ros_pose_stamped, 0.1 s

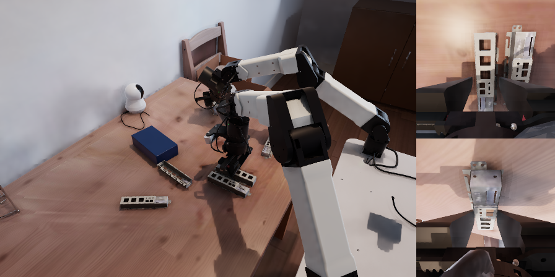R 606 -273 22, 47 -44 -77, 67 74 -1, 28. L 343 30 23, -1 1 -100, 0 100 1, 41. Camera 92 581 628, 42 -66 -62, -85 -53 0
right_pose: {position: {x: 0.6059, y: -0.2734, z: 0.0223}, orientation: {x: 0.337, y: 0.878, z: -0.128, w: 0.316}}
right_gripper: {position: 0.0277}
left_pose: {position: {x: 0.3429, y: 0.0300, z: 0.0234}, orientation: {x: -0.001, y: -1.000, z: -0.005, w: 0.004}}
left_gripper: {position: 0.0407}

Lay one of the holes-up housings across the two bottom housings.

right_pose: {position: {x: 0.6048, y: -0.2718, z: 0.0249}, orientation: {x: 0.335, y: 0.879, z: -0.130, w: 0.312}}
right_gripper: {position: 0.0000}
left_pose: {position: {x: 0.3429, y: 0.0300, z: 0.0259}, orientation: {x: -0.003, y: -1.000, z: -0.005, w: 0.005}}
left_gripper: {position: 0.0410}
